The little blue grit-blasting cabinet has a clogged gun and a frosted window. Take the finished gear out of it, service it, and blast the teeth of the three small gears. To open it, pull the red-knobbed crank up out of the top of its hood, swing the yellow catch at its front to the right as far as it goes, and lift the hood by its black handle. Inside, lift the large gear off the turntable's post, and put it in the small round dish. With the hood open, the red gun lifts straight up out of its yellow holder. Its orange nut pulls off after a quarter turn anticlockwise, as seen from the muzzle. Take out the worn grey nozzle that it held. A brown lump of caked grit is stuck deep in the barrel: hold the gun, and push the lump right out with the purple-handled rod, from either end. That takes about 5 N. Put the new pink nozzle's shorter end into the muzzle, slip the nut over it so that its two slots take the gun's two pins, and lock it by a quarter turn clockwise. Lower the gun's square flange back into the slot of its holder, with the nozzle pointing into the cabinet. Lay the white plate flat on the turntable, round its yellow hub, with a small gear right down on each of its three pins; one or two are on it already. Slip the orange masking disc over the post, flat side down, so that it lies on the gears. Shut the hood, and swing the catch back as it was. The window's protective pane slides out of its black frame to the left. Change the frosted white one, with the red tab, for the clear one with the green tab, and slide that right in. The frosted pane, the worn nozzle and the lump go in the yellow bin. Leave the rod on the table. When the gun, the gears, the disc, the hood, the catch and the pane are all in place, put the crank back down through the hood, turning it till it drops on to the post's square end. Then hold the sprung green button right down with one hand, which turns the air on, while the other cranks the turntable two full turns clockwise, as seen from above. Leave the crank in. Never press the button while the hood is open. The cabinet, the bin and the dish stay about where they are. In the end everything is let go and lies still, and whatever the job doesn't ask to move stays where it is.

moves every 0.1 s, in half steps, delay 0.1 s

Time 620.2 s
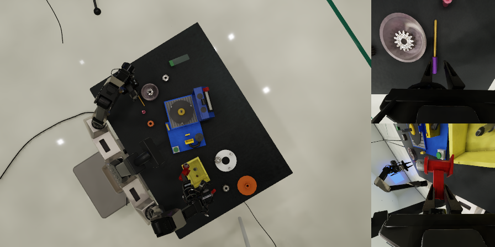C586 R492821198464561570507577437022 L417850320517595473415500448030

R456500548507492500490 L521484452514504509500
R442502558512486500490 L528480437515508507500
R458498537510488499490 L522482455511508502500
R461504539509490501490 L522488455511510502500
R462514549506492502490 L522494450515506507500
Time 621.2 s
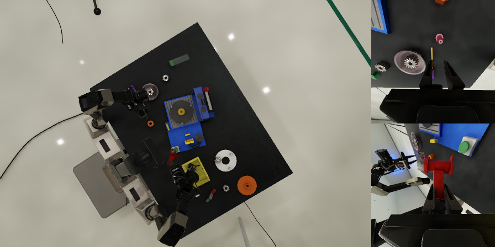C586 R474825219455555571514583446022 L426845299504600495414501449030

R463518540503490502490 L524504451507510504500
R462518542503492502490 L512504474501508503500
R461516554506492502490 L502502494
R452520562508488503490
R465520544503492502490
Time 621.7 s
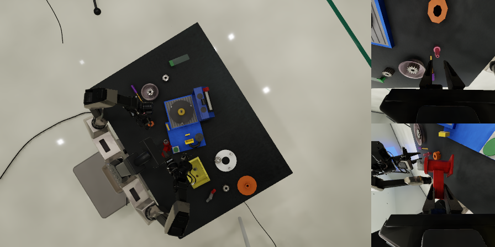C586 R465829231449551570517585451022 L430846291501600499412500452030

R464518546505492503490
R461514554508492503490
R454516566508490503490
R464516546503494502490
R466516547504494500490
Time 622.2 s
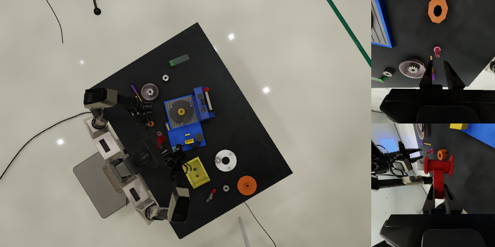C586 R457833241444547568519587455022 L430846291501600499412500452030

R463514555509492501490
R453516567511490502490
R464516546505492503490
R491518549510484504490
R515512559515480502490
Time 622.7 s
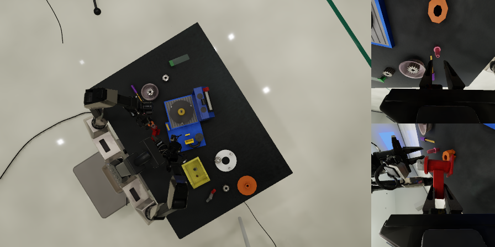C586 R447838253437543565520589460022 L430846291501600499412500453030

R525516558513486501490
R532512527506492502490
R535504505503494502490
R539494501
R537492502506498499490
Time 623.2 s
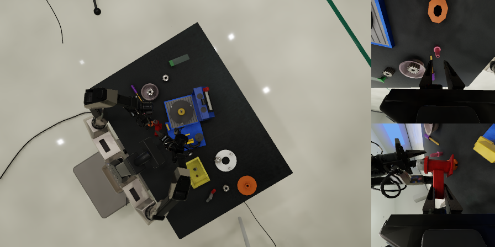C586 R452840260430538560522592468022 L430846291501600499412500453030

R528492501504496500490
R523494501
R521496501
R518494502504498500490
R518494502
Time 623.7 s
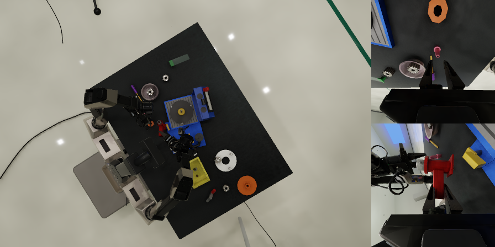C586 R459839259428536559522593470022 L430846291501600499412500453030

R518496502
R513496501
R506496502
R503494502
R502496504
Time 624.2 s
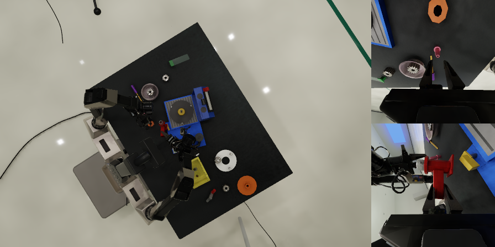C586 R461839259428536559522593471022 L430846291501600499412500453030

R502496504
R502496504
R502496501
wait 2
L500518500
L500532500500502500500
L496540500
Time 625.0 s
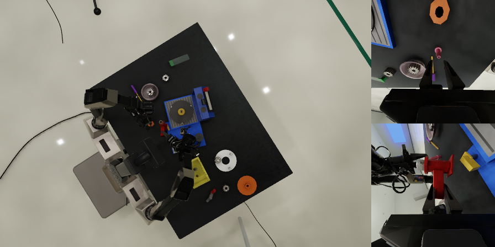C586 R461839259428535559522593471022 L431847291502600500412501452030

L494534501501502503500
L494528501
L496522500
L496520500499502502500
L496518500
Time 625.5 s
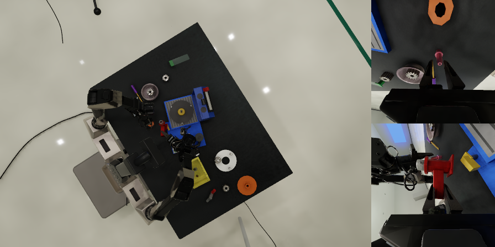C586 R461838259428535560522593472022 L431853292501600500411502454030

L494518501
L494518501
L496512500
L496506500
L496504500
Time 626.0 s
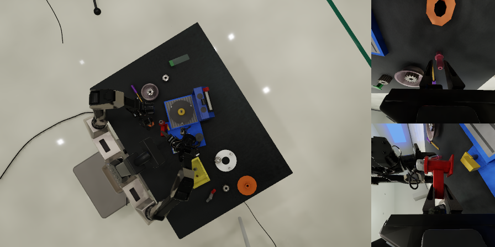C586 R461838259428535560522593472022 L430856292501600500411501454030

L496502500
L496502500
hold
L497502501500500500469
L500502500500500500469
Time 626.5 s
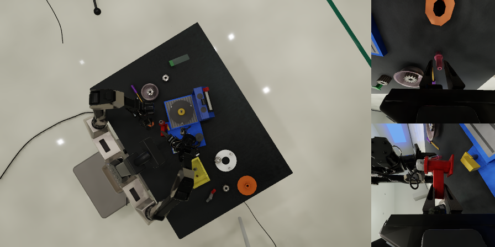C586 R461838259428535560522593472022 L430857292501600500411501454024

L500500500500500500482
L500500500500500500487
L500500500500500500487
L500500500500500500487
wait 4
L500478500
L500458500
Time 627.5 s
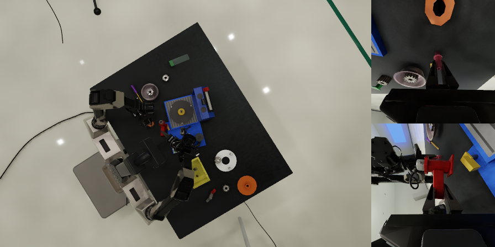C586 R461838259428535560522593472022 L429857292500600500411500454014

L518428495496500495490
L535408489490498489490
L548402483487498487490
L553404479484496485490
L562410473480496483490
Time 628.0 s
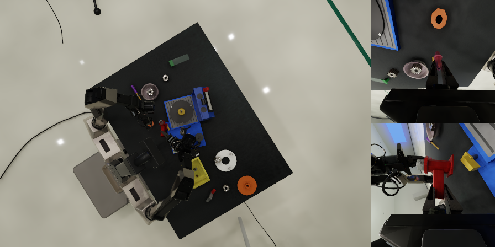C586 R461838259428535560522593472022 L433842290501600495411499454014

L568416472479496484490
L574428469476496482490
L581442466473496483490
L564464474480496487490
L544484483488496490490
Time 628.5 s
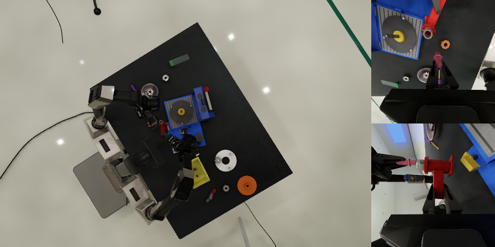C586 R461838259428535560522593472022 L448823283515596475413501450014

L527494487492498495490
L524494489493498496490
L521494492493498496490
L519494493493500496490
L519494493496498495490
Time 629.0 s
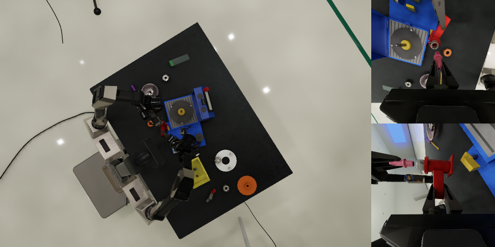C586 R461838259428535560522593472022 L455820279520592467414500449014

L518494495496498495490
L516494493
L510496495
L506498499
hold
